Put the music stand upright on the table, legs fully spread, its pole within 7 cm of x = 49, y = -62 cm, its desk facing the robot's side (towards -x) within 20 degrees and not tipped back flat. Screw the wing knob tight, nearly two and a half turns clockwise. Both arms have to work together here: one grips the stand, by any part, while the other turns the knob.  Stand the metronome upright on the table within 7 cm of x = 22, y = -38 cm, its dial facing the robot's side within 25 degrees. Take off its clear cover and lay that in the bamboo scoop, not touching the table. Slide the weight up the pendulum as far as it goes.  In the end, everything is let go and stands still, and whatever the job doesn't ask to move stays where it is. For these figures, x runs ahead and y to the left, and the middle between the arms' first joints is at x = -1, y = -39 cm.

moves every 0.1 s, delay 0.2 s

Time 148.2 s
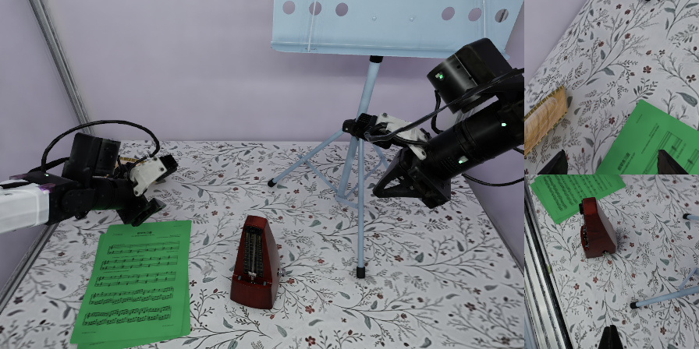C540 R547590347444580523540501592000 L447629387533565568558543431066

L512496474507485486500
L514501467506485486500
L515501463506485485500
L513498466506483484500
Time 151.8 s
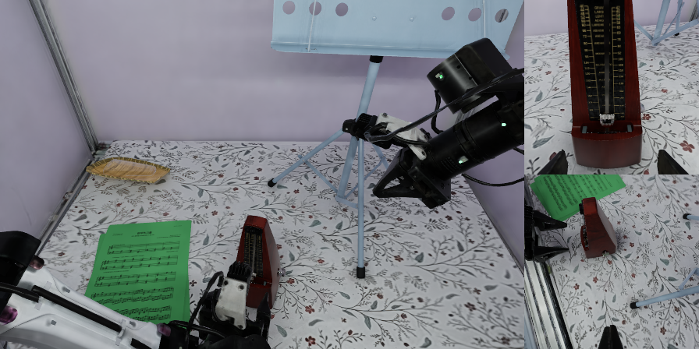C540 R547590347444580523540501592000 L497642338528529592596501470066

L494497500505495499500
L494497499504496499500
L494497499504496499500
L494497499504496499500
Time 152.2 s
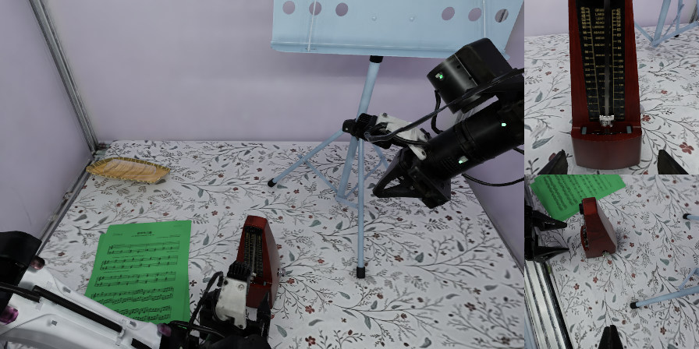C540 R547590347444580523540501592000 L497642338528528592596501471066

L494497499504496499500
L494497499504496499500
L494497499504496499500
L494498500504496499500
L495499501503496500500
L496500502502497500500
L497501501
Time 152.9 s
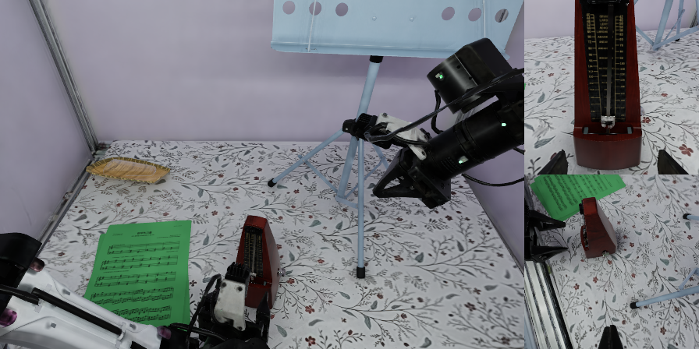C540 R547590347444580523540501592000 L496641337527526593596500472066

L498501501
L498501501
L498501501
L498501501
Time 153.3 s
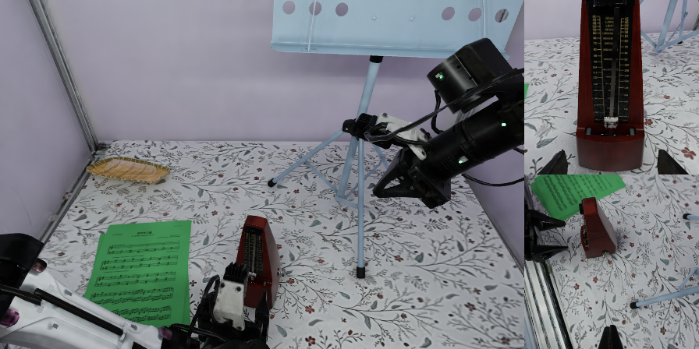C540 R547590347444580523540501592000 L496641338525525593597499474066

L498501501
L498501501
L498501501
L498501500
L498501500
L500507507501500501495
L503514513501500502495
L503513512501500502490
L502514515500500503490
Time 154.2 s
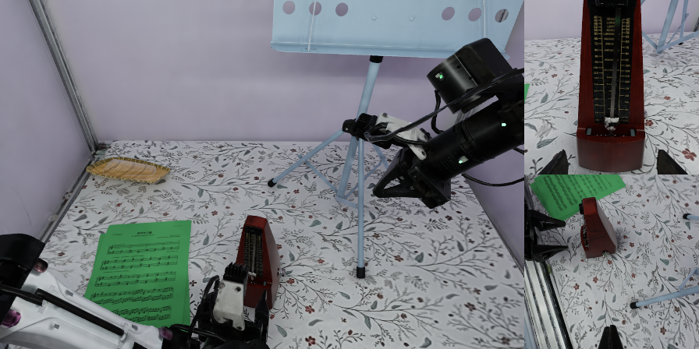C540 R547590347444580523540501592000 L496641338525524594597499474063

L501510516500501502490
L501509514499501501490
L502509514499502502490
L502508512498503503490
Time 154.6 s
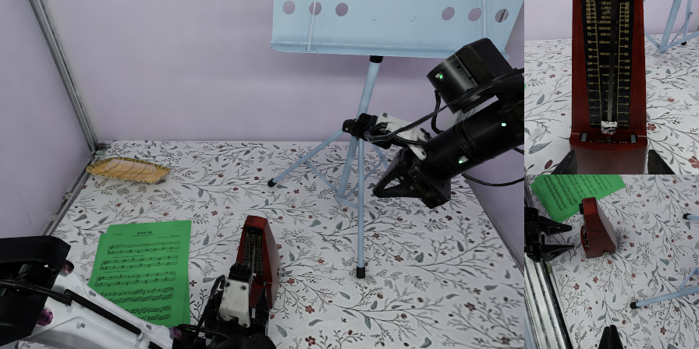C540 R547590347444580523540501592000 L497644341524523594597499476051

L502507512498504503490
L502507509498503503493
L502507508498504503500
L502508508498504503500
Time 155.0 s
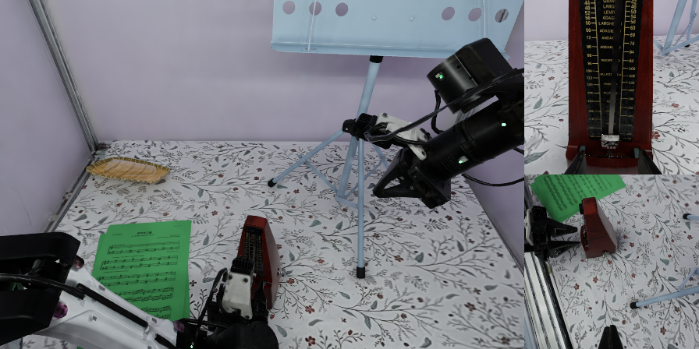C540 R547590347444580523540501592000 L498644345523522595597499477036

L503507510498503503500
L502506510498503502500
L502507507498503503500
L503505504499503502500
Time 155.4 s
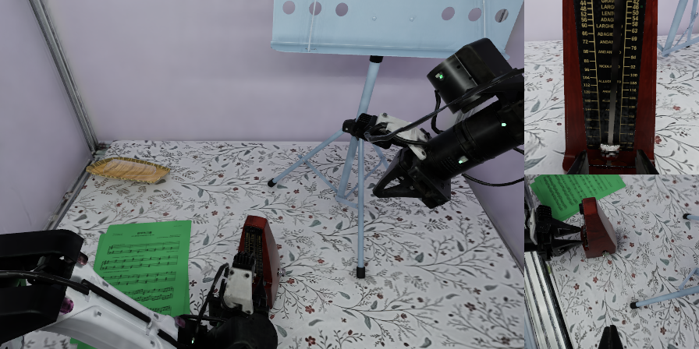C540 R547590347444580523540501592000 L498644347523523595597499476034

L502504502499503502500
L502504502499503501500
L502503502499503501500
L502504502498503501500
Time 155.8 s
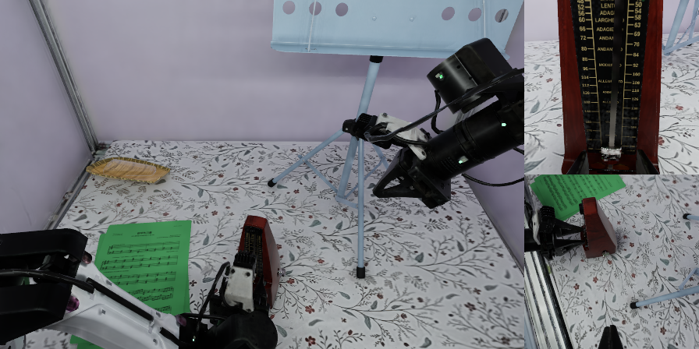C540 R547590347444580523540501592000 L498645348523523595597500476034

L501504502498503502500
L501505502498503502500
L501505502498503502500
L501504502498503502500
L501505502498503502500
L501505502498503502500
L500505502498503502500
L500504502499503502500
L500504502499503502500
L500504502499502502500
L500505502498502502500
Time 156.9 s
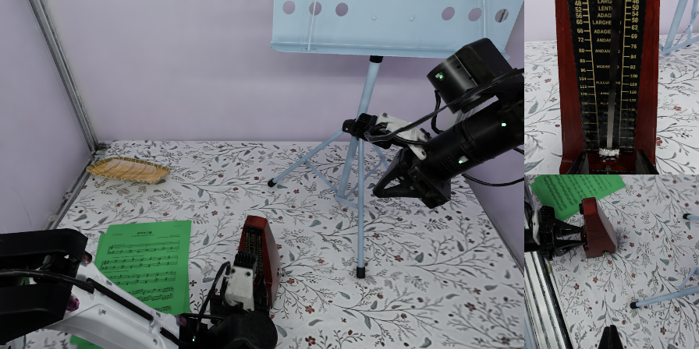C540 R547590347444580523540501592000 L499645348524523594597499476034

L500505502498502502500
L500505502498502502500
L499505502498502503500
L500505502498502503500
L500505502498502502500
L500505502498502502500
L500504502498502502500
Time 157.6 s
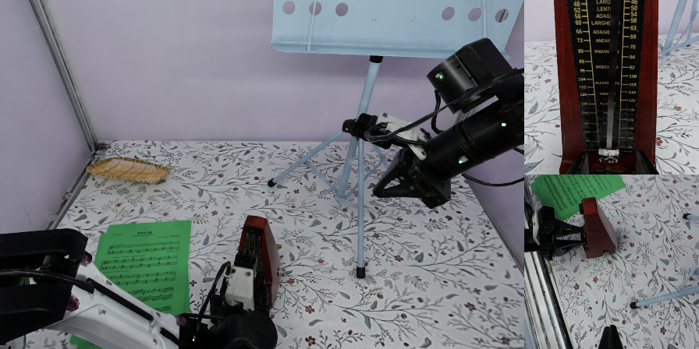C540 R547590347444580523540501592000 L499645348524523594597500476034

L500504502498502502500
L499504504499502502495
L499504506499502501495
L499504506498502501494
L499504505498502501494
L499505503498503502494
